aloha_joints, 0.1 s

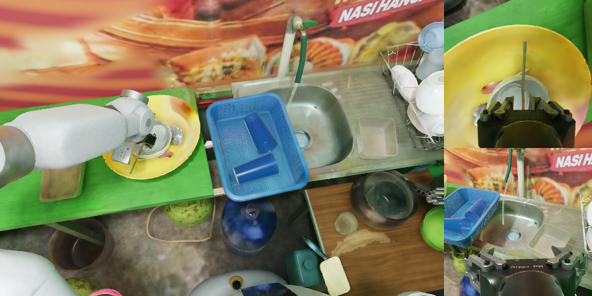R joints -142 48 110 121 53 -31 -49, 297 -466 338, 74 30 -60, 37 -93 0, 102. L joints 117 65 -49 -101 36 -30 22, 541 242 217, 29 11 -95, 36 91 21, 32. Camera 103 66 1034, 43 -7 -90, -15 -99 0
[2.044, 1.130, -0.863, -1.763, 0.622, -0.523, 0.390, 0.31, -2.487, 0.839, 1.920, 2.110, 0.926, -0.549, -0.858, 1.00]

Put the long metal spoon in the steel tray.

[2.081, 1.154, -0.842, -1.734, 0.632, -0.493, 0.367, 0.27, -2.487, 0.839, 1.920, 2.110, 0.926, -0.549, -0.858, 1.00]
